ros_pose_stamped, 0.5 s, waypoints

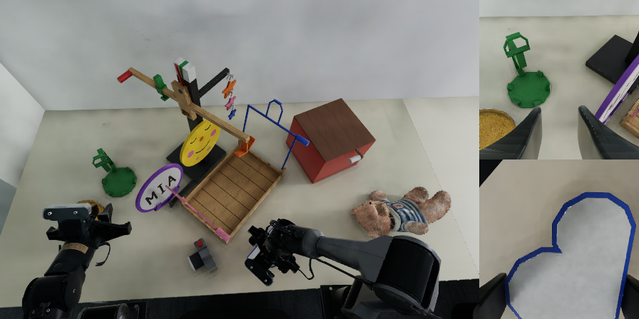R 140 -107 50, 2 3 -100, 72 69 3, 82. L 226 296 270, 83 1 -56, 0 -100 -1, 24. Camera -3 4 895, 48 -5 -88, -7 -100 2
right_pose: {position: {x: 0.1400, y: -0.1072, z: 0.0504}, orientation: {x: 0.393, y: 0.919, z: 0.017, w: 0.001}}
right_gripper: {position: 0.0815}
left_pose: {position: {x: 0.2261, y: 0.2961, z: 0.2698}, orientation: {x: -0.884, y: 0.001, z: -0.467, w: 0.004}}
left_gripper: {position: 0.0243}

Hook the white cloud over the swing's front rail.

right_pose: {position: {x: 0.1603, y: -0.1116, z: 0.1267}, orientation: {x: 0.590, y: 0.786, z: 0.175, w: -0.054}}
right_gripper: {position: 0.0660}
left_pose: {position: {x: 0.2215, y: 0.2830, z: 0.2731}, orientation: {x: -0.878, y: 0.015, z: -0.478, w: -0.020}}
left_gripper: {position: 0.0361}
